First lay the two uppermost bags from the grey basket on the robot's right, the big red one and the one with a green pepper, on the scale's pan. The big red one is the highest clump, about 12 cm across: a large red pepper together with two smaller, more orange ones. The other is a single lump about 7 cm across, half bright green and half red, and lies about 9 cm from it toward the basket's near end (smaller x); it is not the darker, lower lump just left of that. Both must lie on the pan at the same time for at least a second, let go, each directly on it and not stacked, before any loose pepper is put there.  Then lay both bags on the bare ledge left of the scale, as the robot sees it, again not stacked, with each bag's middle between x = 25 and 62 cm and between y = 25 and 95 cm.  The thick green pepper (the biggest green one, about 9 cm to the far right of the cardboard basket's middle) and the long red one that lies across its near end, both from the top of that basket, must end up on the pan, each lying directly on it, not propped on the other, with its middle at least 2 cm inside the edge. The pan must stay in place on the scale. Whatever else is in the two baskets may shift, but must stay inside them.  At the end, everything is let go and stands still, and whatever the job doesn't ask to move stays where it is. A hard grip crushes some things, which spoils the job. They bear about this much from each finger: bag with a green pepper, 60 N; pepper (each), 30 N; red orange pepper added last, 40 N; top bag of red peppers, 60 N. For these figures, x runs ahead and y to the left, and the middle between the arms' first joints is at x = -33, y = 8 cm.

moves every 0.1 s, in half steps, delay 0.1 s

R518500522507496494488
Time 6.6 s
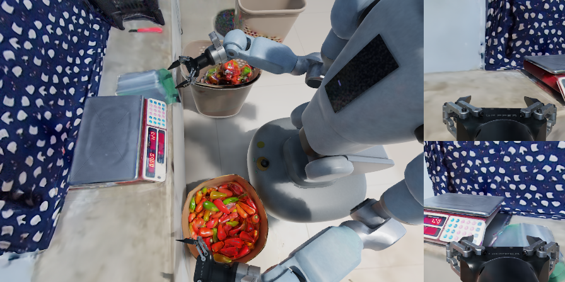C567 R457663388411528464462501593104e611655391 L471661226405528516517501599104e622656253

R537498544513492491488
R558492578524490487491
R576494593528486482500e546444619
R585492606532484479500e552426626
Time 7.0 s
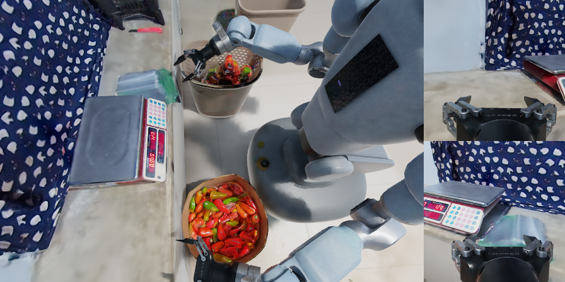C567 R466663398417539461456494589092e615650403 L471661226405528516517501599104e622656253

R591498607535484477500
R595498604534484479500
R598500601533482478500
R604504599533482476500
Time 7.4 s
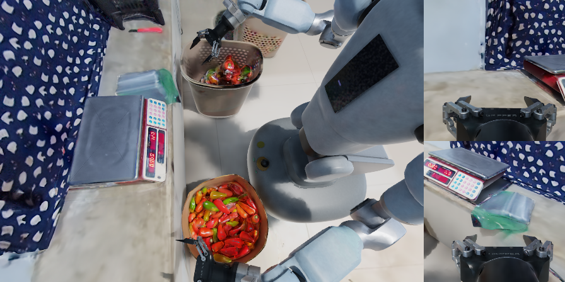C567 R486662419430561463442482580092e625634425 L471661226405528516517501599104e622656253

R606506600535484477500
R610510591534484479500
R611510587533484478500
R617510581533482476500e557408524
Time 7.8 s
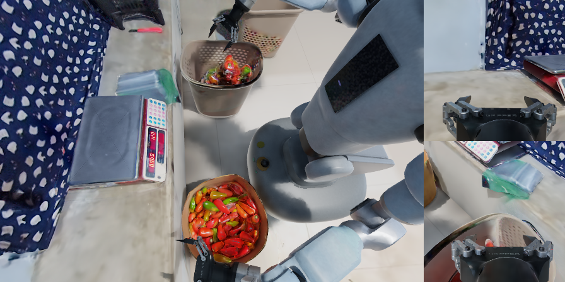C567 R508664439446579472429475566092e635618434 L471661226405528516517501599104e622656253

R616510578533482476500e560402519
R616516568533484478500
R611516561530484479500
R593512546524486482500e545428493
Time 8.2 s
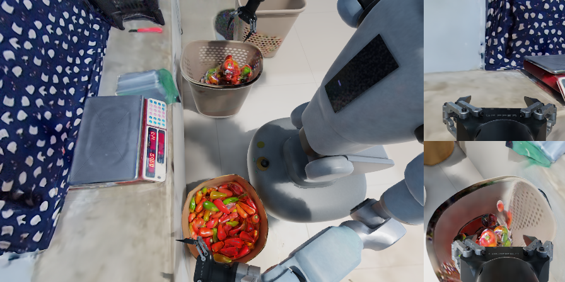C567 R532667455463592487417474549092e646602437 L471661226405528516517501599104e622656253

R576508540519490487500e539424496
R560508528514492489500
R541506521511494492500
R517502510506498496500
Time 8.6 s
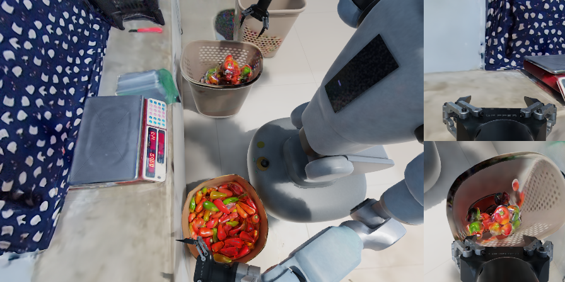C567 R547669462472596497412476540092e653591435 L471661226405528516517501599104e622656253

R505500503e504480502
Re503482504
hold
R498498499
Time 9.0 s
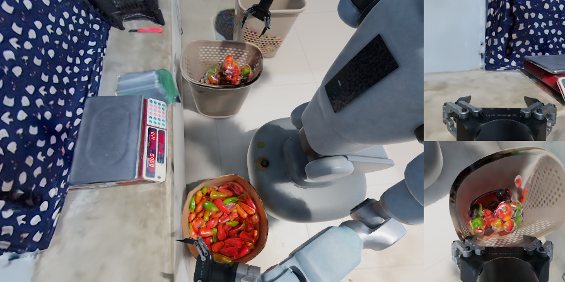C567 R548669463473596498411476540092e654589435 L471661226405528516517501599104e622656253

R496496498
hold
hold
hold
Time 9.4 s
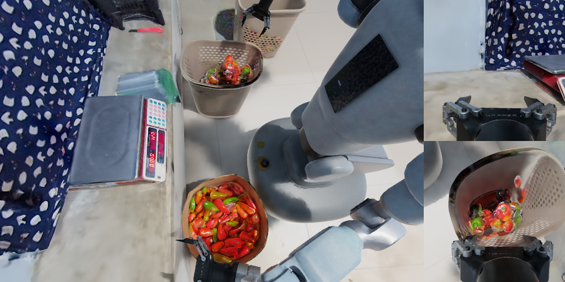C567 R548669463473596498411476539092e654589435 L471661226405528516517501599104e622656253

hold
R488528497499500502500
R476556495498500504500
R464588492497502505500
R455606492498502508500
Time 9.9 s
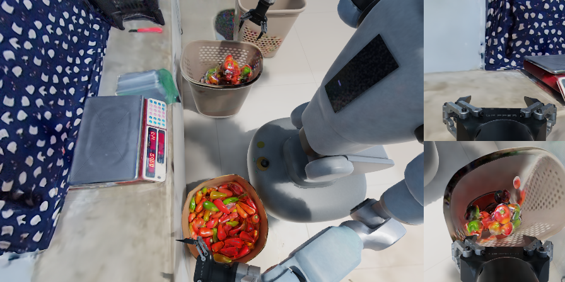C567 R544676462471596498412474539092e652591437 L471661226405528516517501599104e622656253

R461602488497502505500
R468588492498502504500
R476564495
R485546495499502502500
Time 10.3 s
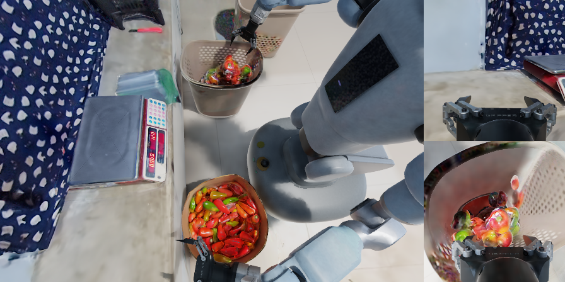C567 R536695460466594498414470540092e646597440 L471661226405528516517501599104e622656253

R491524500
R499510502
R501502503
hold
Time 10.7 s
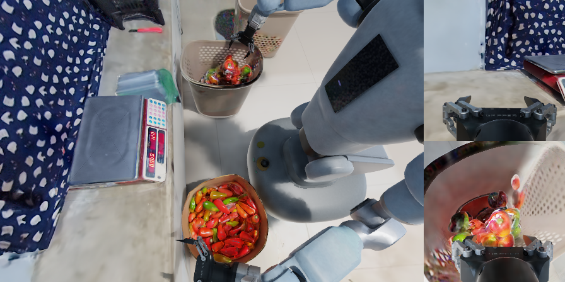C567 R534699460465594498414469541092e643599440 L471661226405528516517501599104e622656253

hold
R491528500
R482554500498502499500
R476572500
R472580503500504500500
R477572502
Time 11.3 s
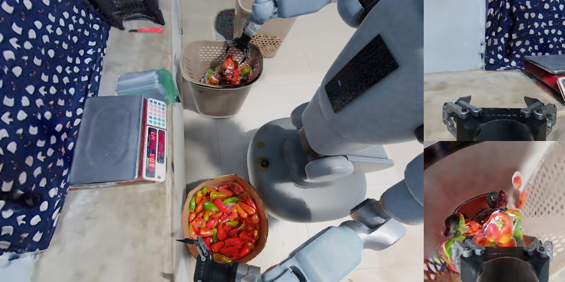C567 R529710460465594498415469542092e638603442 L471661226405528516517501599104e622656253

R482562500
R484542501
R491532500
R495518502500502500460
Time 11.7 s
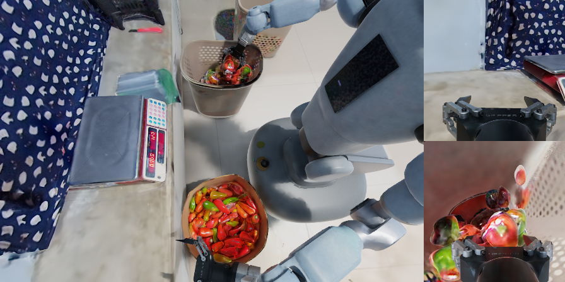C567 R526721460465594498415469543092e632609443 L471661226405528516517501599104e622656253

R497508501500502500460
R500502500500500500460
R503502499501500498478
R503502499501500498482
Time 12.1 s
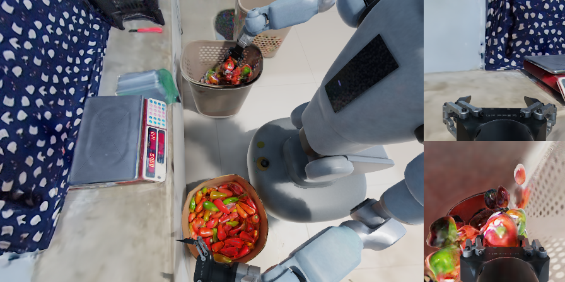C567 R525722460465594499415469543057e631610443 L471661226405528516517501599104e622656253

R503502499500500500484
R503502499500500500484
R503502499500500500484
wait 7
R503474499
R502444496
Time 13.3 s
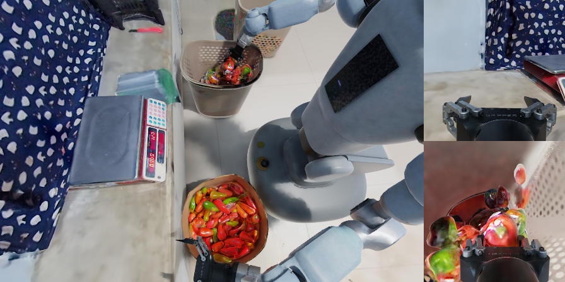C567 R525722460465594499415469543057e631609443 L471661226405528516517501599104e622656253

R495402491
R490374489
R474364475498496504490
R463366461498492504490
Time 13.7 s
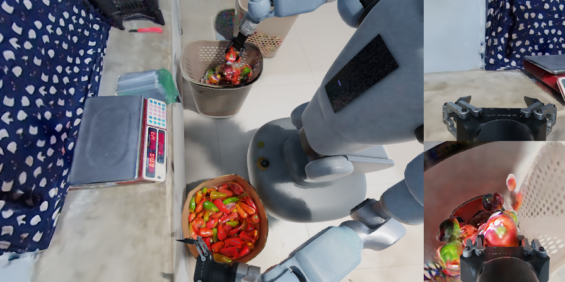C567 R526702458466594498415470544056e635603444 L471661226405528516517501599104e622656253

R441384437496488505490
R425402419492484507490
R415418407491480509490
R410428405491480509490
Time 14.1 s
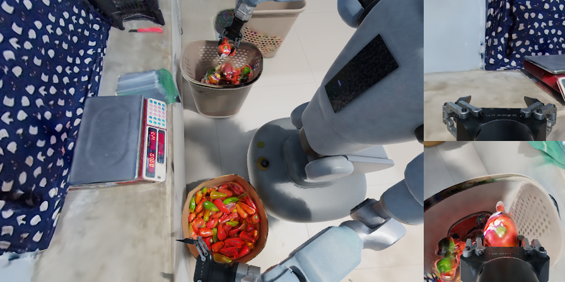C567 R514681445464593491413470538056e631598448 L471661226405528516517501599104e622656253

R412434401490480507490
R414436400490482507490
R413436402490482507490e409478528
R413438402490480507490e403464528
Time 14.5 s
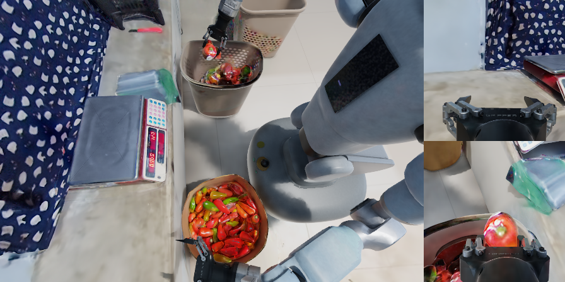C567 R496668425462590479410468529056e614594454 L471661226405528516517501599104e622656253

R413438407490482507490
R415442407492484507490
R418448406493486506490
R421452405496486505490
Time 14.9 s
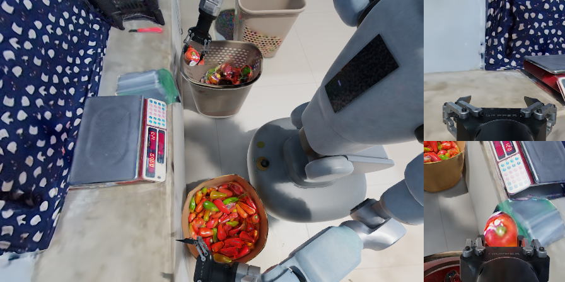C567 R478655402461586466408466520056e592578458 L471661226405528516517501599104e622656253

R423460411498488504490
R426468404497488501490
R425474396497490501490
R420468392496492503490
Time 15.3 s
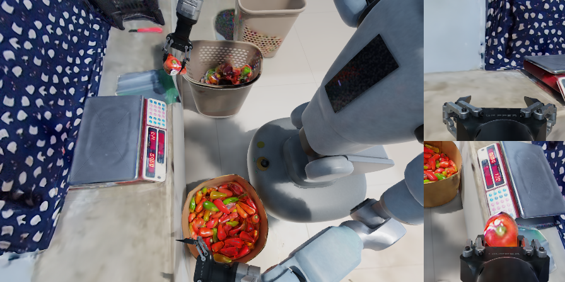C567 R461646381462583460407465514056e564546450 L471661226405528516517501599104e622656253

R424474385497494501490
R424478385497496501490
R425482381
R425486381
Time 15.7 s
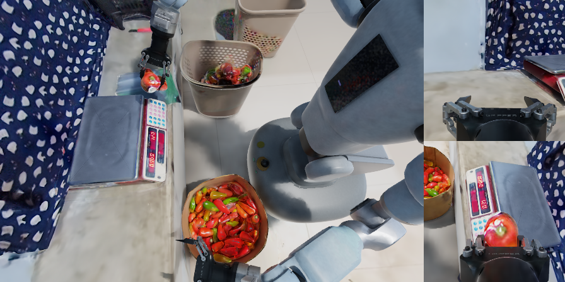C567 R446641357464582457407465511056e543539434 L471661226405528516517501599104e622656253

R427490378498500499490
R427490378
R428490380501502498490
R428490376
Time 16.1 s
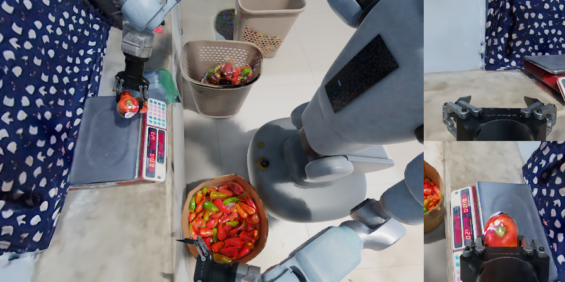C567 R432640332465583457407466511056e526540414 L471661226405528516517501599104e622656253

R434502387498504499490
R438516405
R458540438
R473550459
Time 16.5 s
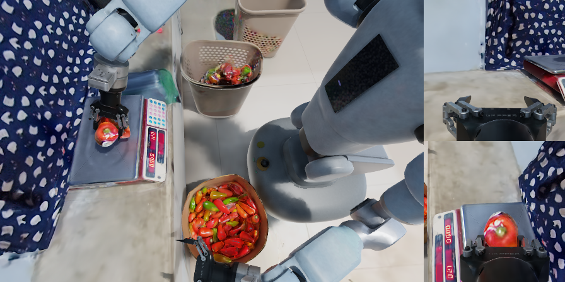C567 R421642310465583457406467512056e515545395 L471661226405528516517501599104e622656253

R483546479
R487532481
R491510487
R495502496
